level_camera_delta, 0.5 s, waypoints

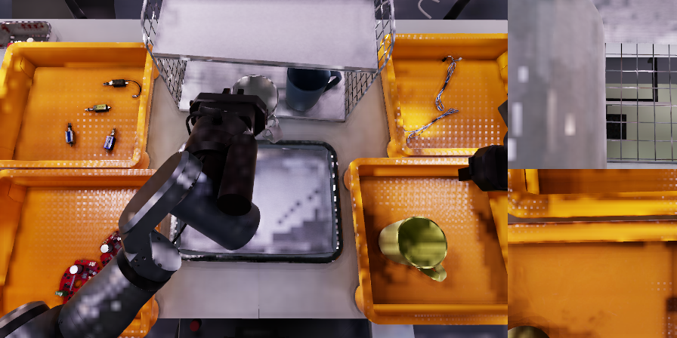R 378 446 121, -2 99 13, 100 2 -3, 45. L -35 439 268, 8 50 86, -100 3 8, 11. Camera 602, 0 96 28, 100 0 0

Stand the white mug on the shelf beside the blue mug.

L504529551500501501489
